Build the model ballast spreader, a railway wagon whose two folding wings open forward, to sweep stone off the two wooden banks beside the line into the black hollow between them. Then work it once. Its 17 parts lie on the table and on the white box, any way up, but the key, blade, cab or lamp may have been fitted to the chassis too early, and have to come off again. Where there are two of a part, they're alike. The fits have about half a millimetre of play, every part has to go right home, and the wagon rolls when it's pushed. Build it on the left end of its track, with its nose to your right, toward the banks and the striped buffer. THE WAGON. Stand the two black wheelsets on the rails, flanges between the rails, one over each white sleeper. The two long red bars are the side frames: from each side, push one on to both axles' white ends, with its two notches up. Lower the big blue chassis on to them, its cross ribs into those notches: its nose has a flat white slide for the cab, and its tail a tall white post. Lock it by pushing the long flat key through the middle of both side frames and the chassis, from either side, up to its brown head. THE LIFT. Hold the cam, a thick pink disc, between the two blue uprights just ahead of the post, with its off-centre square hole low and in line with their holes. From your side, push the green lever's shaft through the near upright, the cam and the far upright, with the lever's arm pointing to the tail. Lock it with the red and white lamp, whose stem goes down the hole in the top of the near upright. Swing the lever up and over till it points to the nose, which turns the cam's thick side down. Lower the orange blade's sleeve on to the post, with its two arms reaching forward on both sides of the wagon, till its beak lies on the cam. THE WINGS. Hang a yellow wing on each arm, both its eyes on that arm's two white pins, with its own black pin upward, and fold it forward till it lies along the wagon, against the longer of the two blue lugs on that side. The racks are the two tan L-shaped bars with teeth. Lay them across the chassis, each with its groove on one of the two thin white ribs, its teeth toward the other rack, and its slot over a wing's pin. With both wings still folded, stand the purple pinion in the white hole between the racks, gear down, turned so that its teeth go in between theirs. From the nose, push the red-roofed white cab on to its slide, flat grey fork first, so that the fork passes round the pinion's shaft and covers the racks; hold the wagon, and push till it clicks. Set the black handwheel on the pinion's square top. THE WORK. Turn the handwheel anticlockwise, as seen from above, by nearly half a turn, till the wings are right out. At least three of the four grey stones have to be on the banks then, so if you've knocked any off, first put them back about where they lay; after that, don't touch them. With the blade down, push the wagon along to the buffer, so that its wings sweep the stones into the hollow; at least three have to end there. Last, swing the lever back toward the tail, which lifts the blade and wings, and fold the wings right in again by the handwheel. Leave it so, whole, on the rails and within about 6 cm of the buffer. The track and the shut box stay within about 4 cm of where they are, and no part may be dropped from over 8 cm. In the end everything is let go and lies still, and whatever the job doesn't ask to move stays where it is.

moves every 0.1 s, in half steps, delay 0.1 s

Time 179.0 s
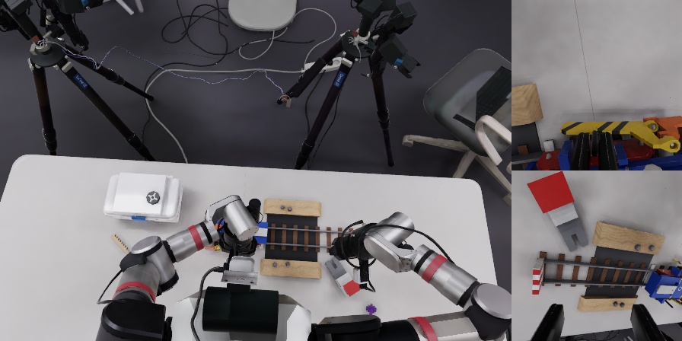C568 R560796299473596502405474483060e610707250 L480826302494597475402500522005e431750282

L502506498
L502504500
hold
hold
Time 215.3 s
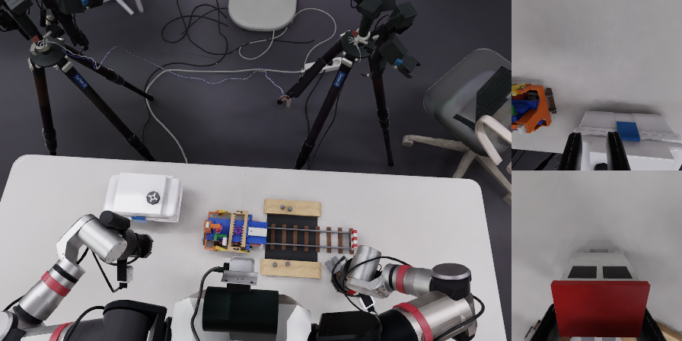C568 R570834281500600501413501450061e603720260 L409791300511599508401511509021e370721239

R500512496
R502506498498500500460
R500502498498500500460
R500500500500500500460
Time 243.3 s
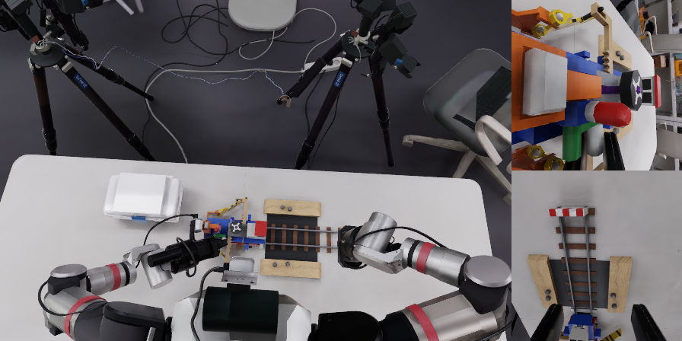C568 R561796299489599508492507401061e607695262 L469821309575555537561421496014e385738262

hold
L500500500500500500504
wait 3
R491510522496490498500 L512500499
R480518543494478494500 L524500499
R469522568493466488500 L532500498
R464526582493458484500 L534500498
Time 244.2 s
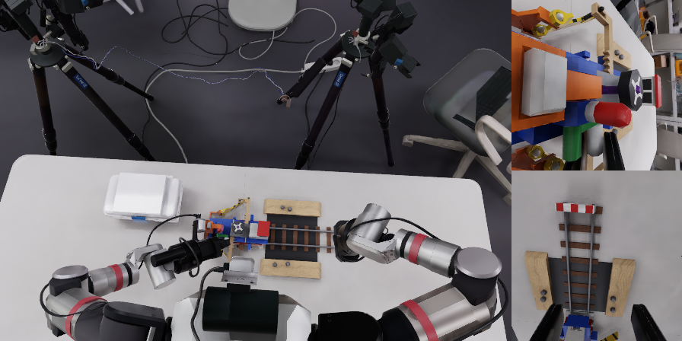C568 R559799304492600503504503400061e604699267 L472821309575555537561421496014e386740262

R471534562497472488500 L540500498
R486542533500486492500 L546500496
R498528510498492496500 L548500496
R498508502 L546498496
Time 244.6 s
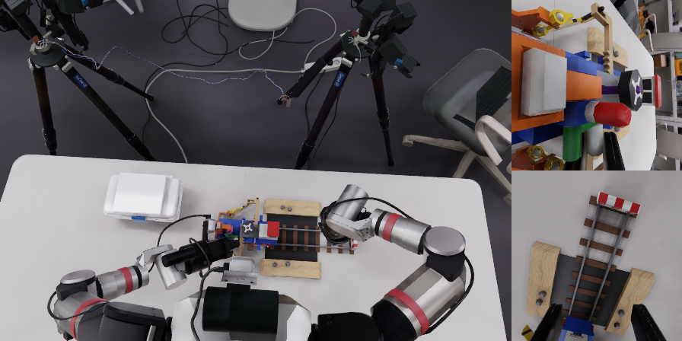C568 R554805315500600500522501402061e595708279 L480821308575555537561421496014e390745259

L546498498
L548500498
L548500498
L546500498
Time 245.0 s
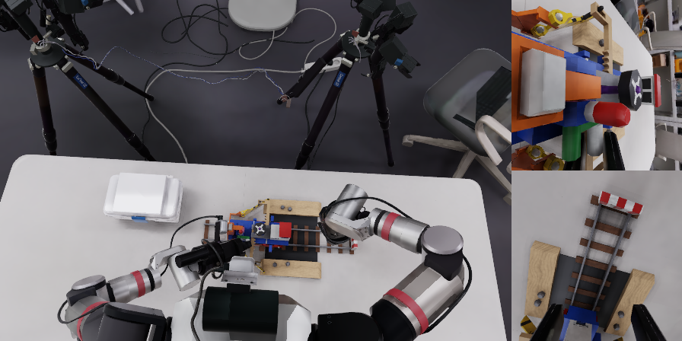C568 R554806316500600500523500403061e595708279 L490821307575555537561421496014e396750257

L546500498
L548500498
L548500498
L546500498
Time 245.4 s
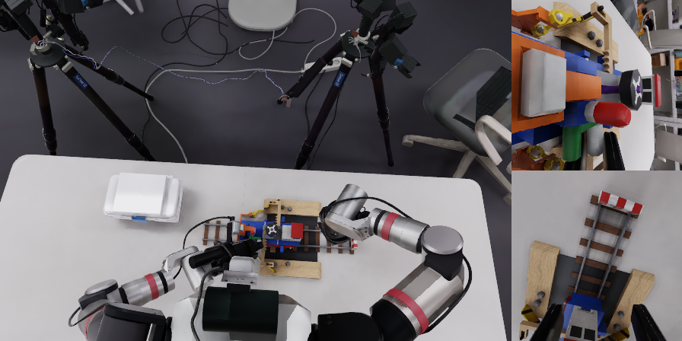C568 R554806316500600500523500403061e595708279 L500821307575555537561421496014e404755255

L546500498
L546500498
L548498498
L546500498
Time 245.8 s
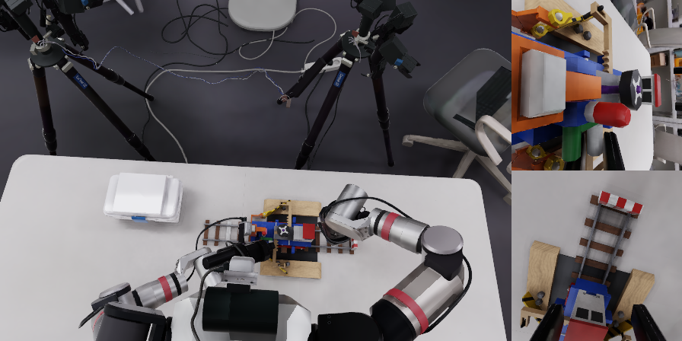C568 R554806315500600500523500403061e595708279 L509821306575555537561421496014e412759253

Re496490506 L546500498
Re496490506 L546500500
R500496504 L548498500
R502498502 L548500500
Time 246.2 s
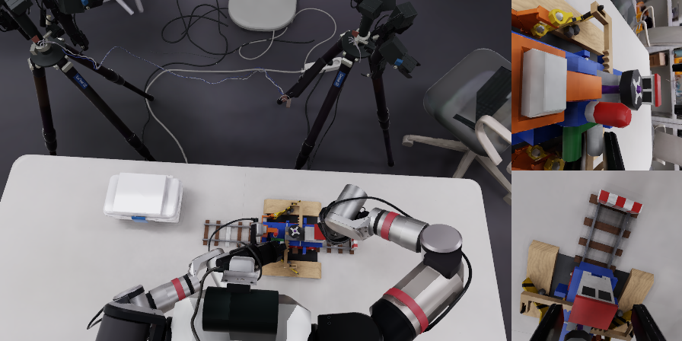C568 R554806315500600500523500403061e594707280 L519821306575555537561421496013e420762252

L548500498
L546498498
L546498500
L548500500
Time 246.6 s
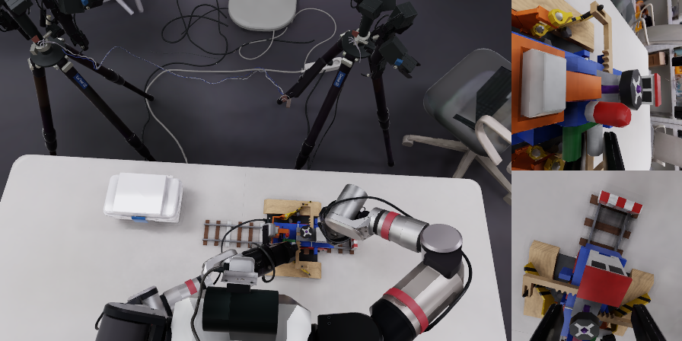C568 R554806315500600500523500403061e594707280 L528821305575555537561421496013e429763252

L548500498
L548498498e539496514
L540498498e531496516
L534500498
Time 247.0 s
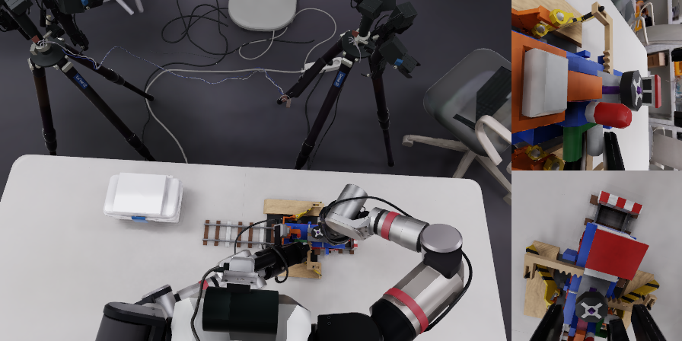C568 R554806315500600500523500403061e594707280 L538821305575555538561421497013e437763253

L530500499
L528498499
Re496490506 L516500501
Re496490506 L506500500
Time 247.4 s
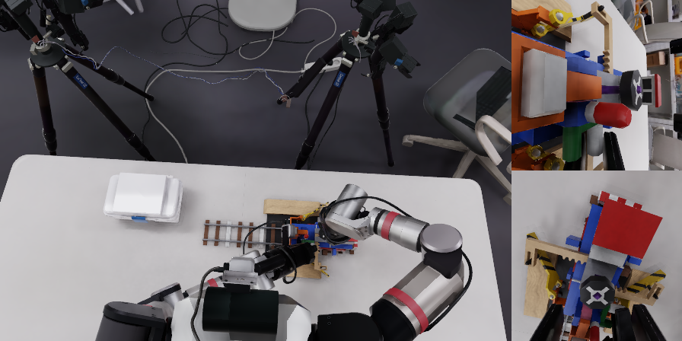C568 R554806315500600500523500403061e594707280 L543821304575555537561421496013e442762254

hold
hold
hold
R498524500500502500500
R498548498
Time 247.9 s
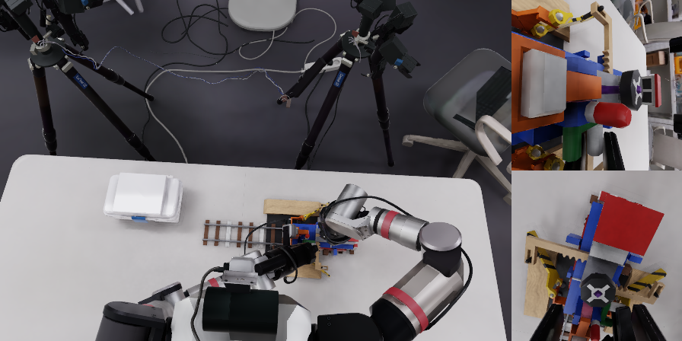C568 R554807316500600500522500403061e594707281 L544821304575555537561421496013e443762254

R496548494
R498538496
R498524498
R498514496
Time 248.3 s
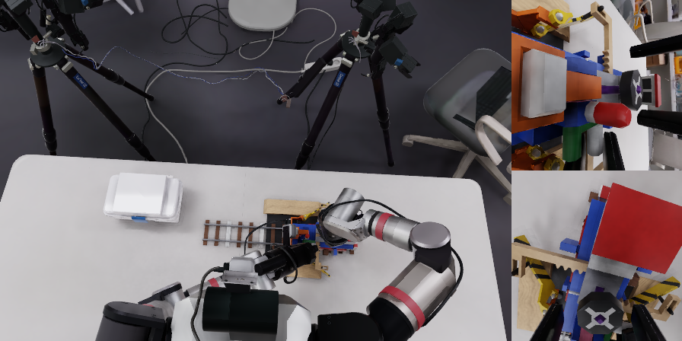C568 R554815316500600500521500402061e591711282 L544821304575555537561421496013e443762254

R498504498500500500470
R498502498500500500470
R498502498500500500482
R498502498500500500490
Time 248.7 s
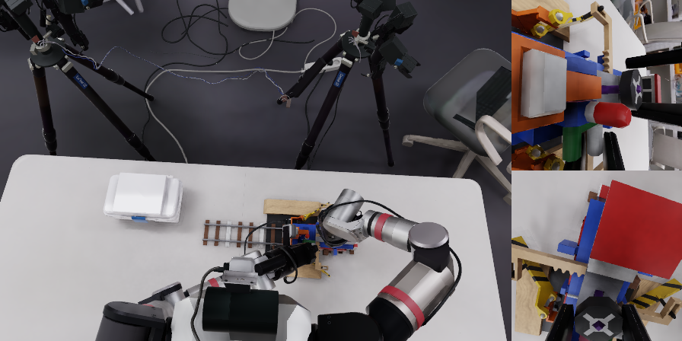C568 R554816316500600500521500402042e591712282 L544821304575555537561421496013e443762254

R498502498500500500490
R498502498500500500490
hold
hold
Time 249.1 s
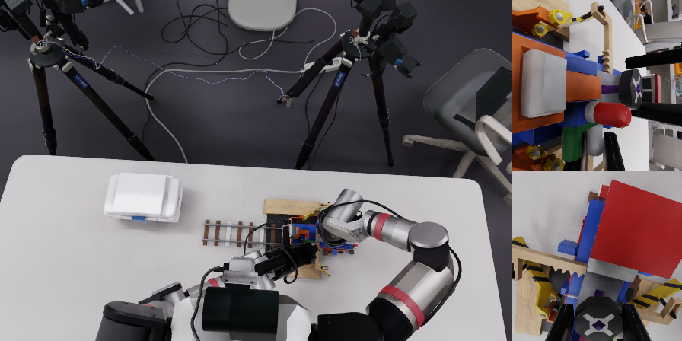C568 R554816316500600500521500402042e591712282 L544821304575555537561421496013e443762254

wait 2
R498502498500518500490
R498502498500538500490
R500502496500536500490
R500502496500530500490
R500502498498516500490
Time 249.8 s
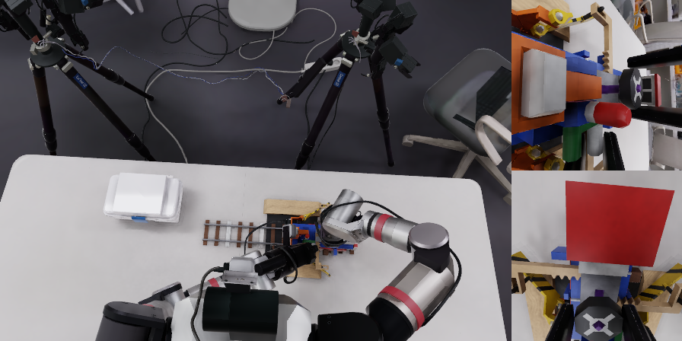C568 R554816316500600501498501400042e591713281 L544821304575555537561421496013e443762254

hold
hold
hold
hold
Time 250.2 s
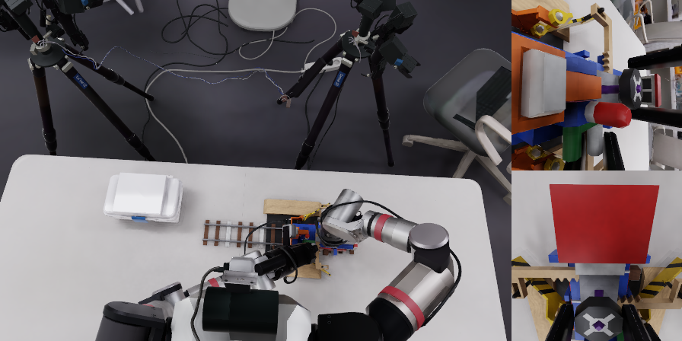C568 R554816316500600500494500400042e591713281 L544821304575555537561421496013e443762254

L500494500
L502488500
L500482502
L496478502
L492476500
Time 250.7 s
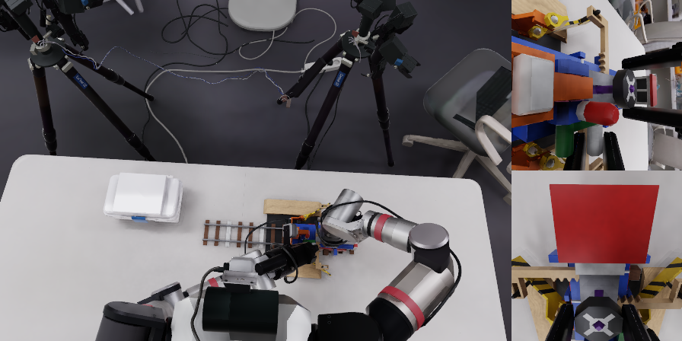C568 R554816316500600500494500400042e591713281 L544819304575555537561421496013e442762255

L490478500e475498517
L486480503e471496521
L484482503
L482484503
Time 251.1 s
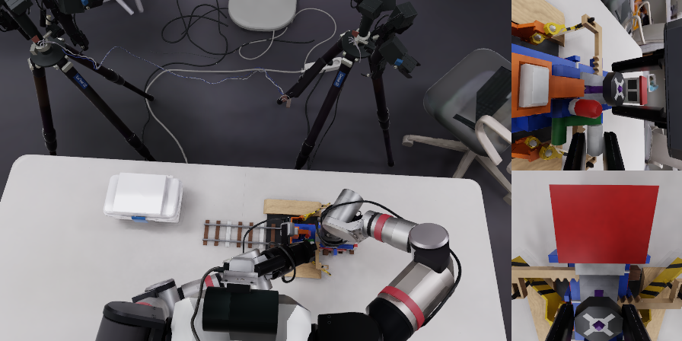C568 R554816316500600500494500400042e591713281 L541815304575555537561421496013e437762257

L480486503
L478490503
L478494503
L476498503e471494515
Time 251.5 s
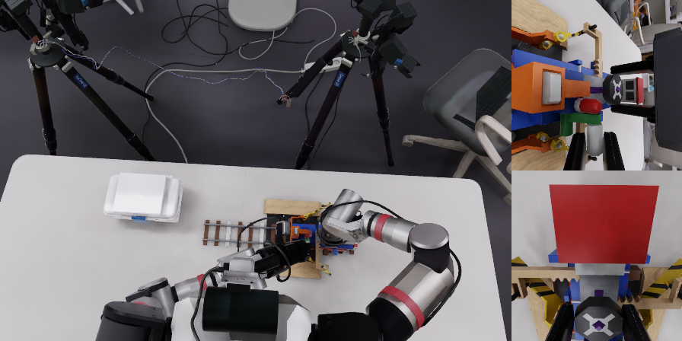C568 R554816316500600500494500400042e591713281 L538812305575555537561421496013e433762257

L476500503e471494517
L476506503
L476508503
L476512503
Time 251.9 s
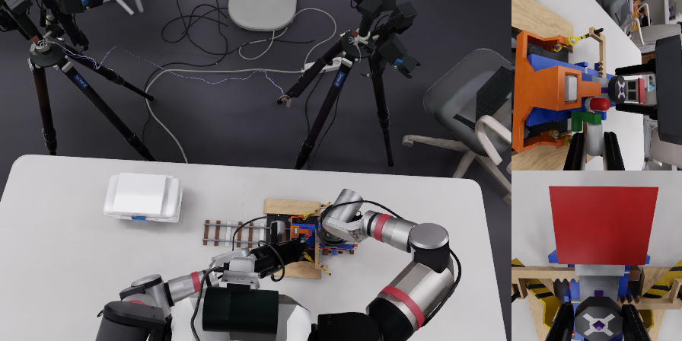C568 R554816316500600500494500400042e591713281 L533812305575555537560420495013e428761259

L476516503
L480520503
L480526503
L482530503
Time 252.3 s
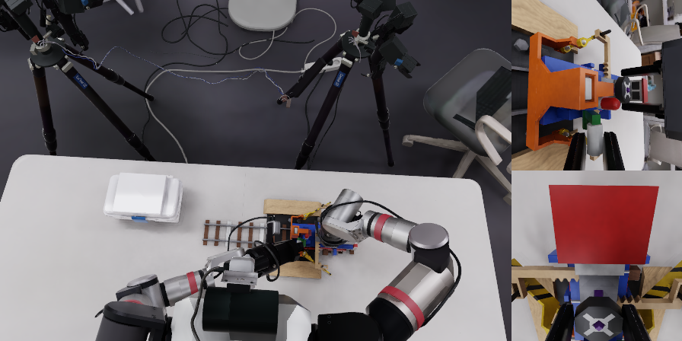C568 R554816316500600500494500400042e591713281 L531814305576553537559419495013e426761259

L480534503
L486530501
L494518500
L496512500
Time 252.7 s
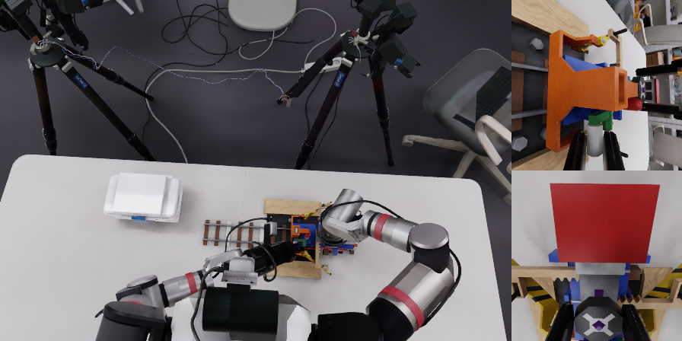C568 R554816316500600500494500400042e591713281 L529819305575555537560420496013e426761259

L496506500
L496504500
L498504500
L498502500
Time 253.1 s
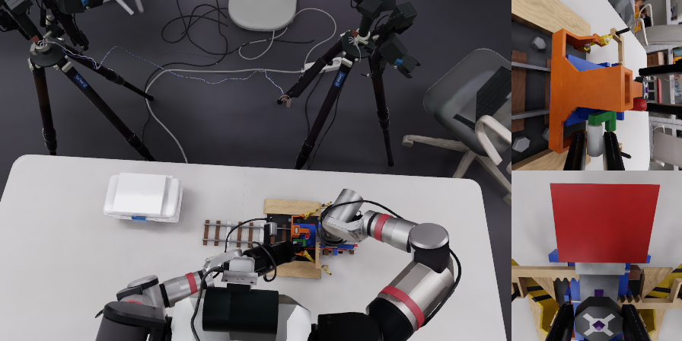C568 R554816316500600500494500400042e591713281 L528820305575555537560420496013e426761259

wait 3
R500500496500518502490 L498502500500500500515
R500500496500536502490 L498502500500500500515
R500502498500554500490 L490494497500500500510
R500502498500566500490 L482486491
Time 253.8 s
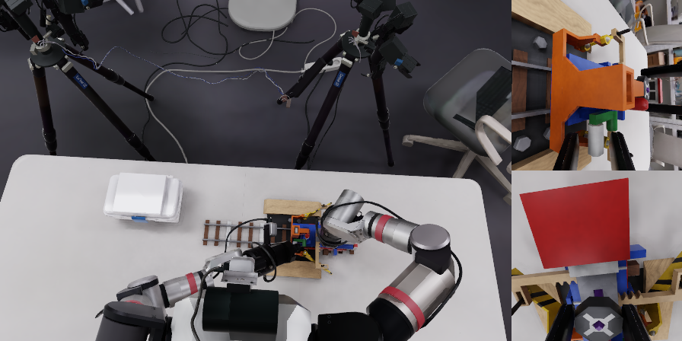C568 R554816316500600500474500403042e592713281 L528820305575555537560420496027e425761258

R498500496500568500490 L469478486
R500500496500566500490 L463472482
R500502498500566500490 L437474489498500504500
R500502498500568500490 L416476496496500506500
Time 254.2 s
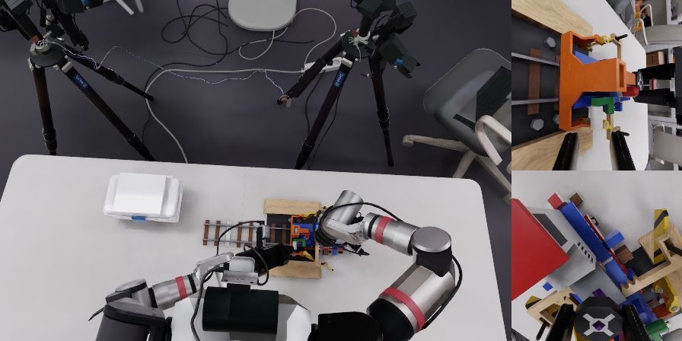C568 R554816315500600501430500429042e592715279 L521816302574556537561421496027e416759256

R498500498498568500490e503520486 L392476499497500510500
R498500498498566500490e503522486 L382472498495500512500
R498500500500568500490 L376472498493500516500
R500502498500568500490 L376470500491500518500
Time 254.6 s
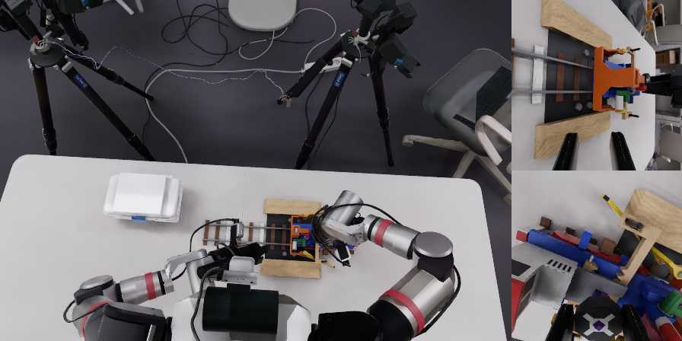C568 R554816315500600500404500473042e593718277 L498811301569563535567426499027e397750258

R498502498500568500490 L376468500491500520500
R498500498500568500490 L374468502491500520500
R498500498500566500490 L376468502491498520500
R500502498500566500490 L376468502491498522500
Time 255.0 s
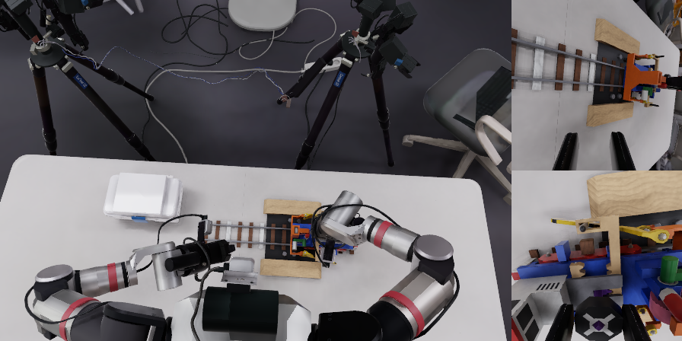C568 R554816315500600500403500525042e593720276 L471805301559575530578437505027e379730262

R500502500500568500490 L376470500491500522500
R498500500500568500490e499522486 L376470500491502522500
R498500500500568500490e499524484 L374470500491500520500
R498500500500568500490 L374470502493498518500
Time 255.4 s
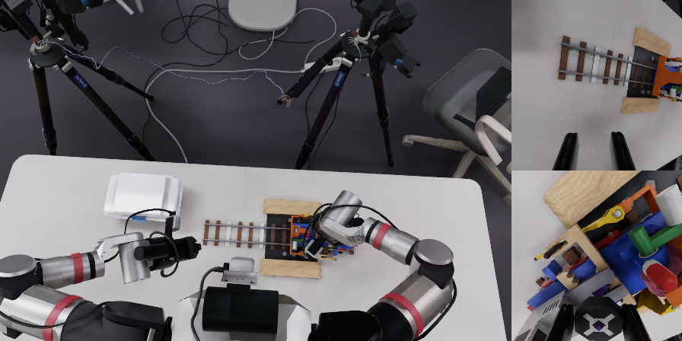C568 R553816315500600500428500569042e593723274 L445799300546586524587451509027e370706263

R500502500500558500490 L374470502493498518500
R500502500500550500490 L372470502493498516500
R500500500500540500490 L386472504497498512500
R500500500500530500490 L400476505497496510500
